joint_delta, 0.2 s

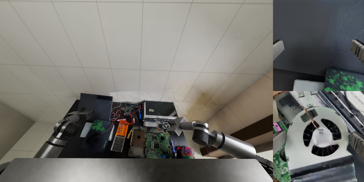R joints 117 -64 26 96 29 -55 -165, 402 -264 111, 37 39 -85, 72 -69 -1, 71. L joints -81 -90 110 -111 20 58 -23, 508 426 164, 74 1 -67, 1 -100 -1, 78. Torso joints 23. Base. Camera 80 1 841, 72 0 -70, 0 -100 1

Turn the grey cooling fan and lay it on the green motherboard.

R576578351539556589502460
